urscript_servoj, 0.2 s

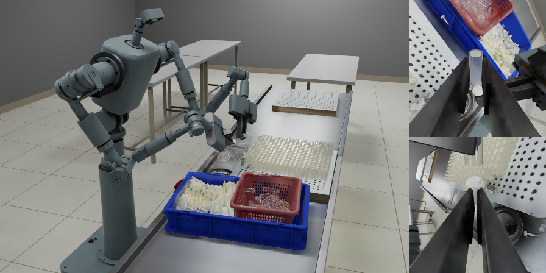R joints 140 -101 -104 -93 37 84 12, 458 75 196, 29 75 -59, 36 -66 -66, 3. L joints -138 -100 114 -111 -35 105 -14, 511 77 233, 14 -66 -74, -57 -67 49, 14. Camera 973 -1678 889, -32 88 -34, 94 34 0
servoj([2.4515, -1.7567, -1.8185, -1.6154, 0.6461, 1.4708, 0.2136]) # right
rq_move(245) # right
servoj([-2.4063, -1.7407, 1.9939, -1.9415, -0.6116, 1.8341, -0.2477]) # left
rq_move(214) # left

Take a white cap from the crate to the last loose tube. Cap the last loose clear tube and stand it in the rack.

servoj([2.4654, -1.7608, -1.8155, -1.6045, 0.6440, 1.4791, 0.2215]) # right
rq_move(255) # right
rq_move(255) # left
